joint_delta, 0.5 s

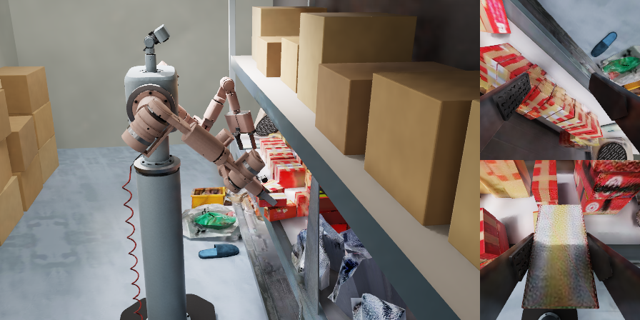R joints -42 94 7 -97 1 100 83, 452 -80 96, 73 1 -68, 1 -100 0, 61. L joints 47 72 82 106 -19 -134 -40, 429 406 161, 29 -3 -96, -64 74 -21, 82. Camera 85 -1768 893, 13 93 -34, 99 -14 0

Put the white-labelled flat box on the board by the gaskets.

R477440549563470513579458
